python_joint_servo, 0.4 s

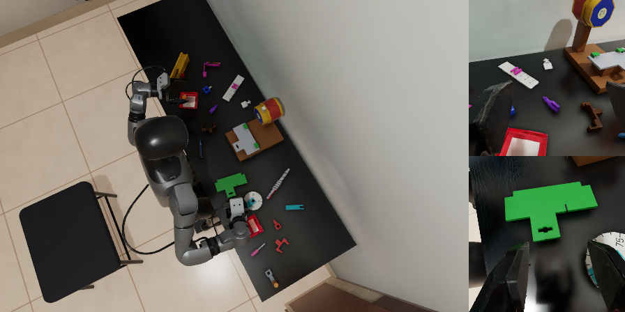R joints 19 -46 -14 -16 15 3 74, 157 -182 65, 23 74 -63, 95 -30 -1, 50. L joints 16 18 76 -38 -23 47 -79, 164 286 176, 91 -34 -23, -33 -94 8, 80. Camera 87 -322 1257, 12 25 -96, 90 -44 0
right.servo_j([0.331, -0.810, -0.250, -0.284, 0.257, 0.056, 1.285])
right.gripper.move(0.050)
left.servo_j([0.277, 0.316, 1.319, -0.671, -0.397, 0.824, -1.376])
left.gripper.move(0.080)

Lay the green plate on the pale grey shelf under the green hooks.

right.servo_j([0.301, -0.859, -0.165, -0.242, 0.260, -0.020, 1.266])
